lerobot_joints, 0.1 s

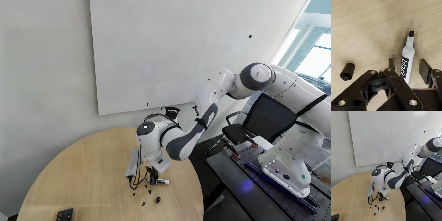R joints 28 75 43 -85 -52 120 -151, 256 534 17, -15 -24 -96, 86 -51 0, 42. Camera -10 800 671, 66 -53 -54, -50 -84 21
{"j1.pos": 28.5, "j2.pos": 75.0, "j3.pos": 43.4, "j4.pos": -84.8, "j5.pos": -52.1, "j6.pos": 119.6, "j7.pos": -150.9, "grip.pos": 48}

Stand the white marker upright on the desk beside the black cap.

{"j1.pos": 29.0, "j2.pos": 75.3, "j3.pos": 43.1, "j4.pos": -84.2, "j5.pos": -52.6, "j6.pos": 120.5, "j7.pos": -150.2, "grip.pos": 44}
